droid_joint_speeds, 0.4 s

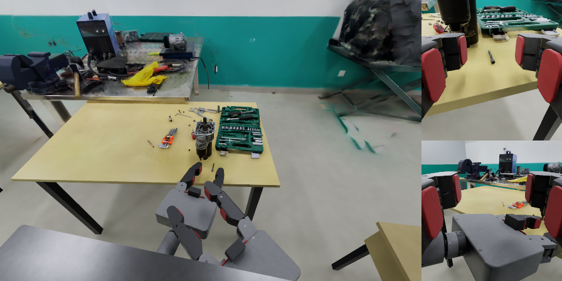R joints 102 -72 -11 108 -86 -51 -86, 381 114 206, 66 75 3, 75 -66 -1, 106. L joints -58 -101 145 -111 -89 -41 119, 617 107 46, 96 -16 -21, -17 -98 -5, 81. Torso joints 461. Base. Head 11 43. Camera 134 12 681, 72 13 -68, 18 -98 -1

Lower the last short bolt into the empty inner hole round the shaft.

[0.00, 0.00, 0.00, 0.00, 0.00, 0.00, 0.00, 0.01, -0.08, 0.05, 0.03, 0.06, -0.02, -0.07, -0.07, 0.28, 0.000, 0.000, 0.000, 0.000, 0.00, 0.00]
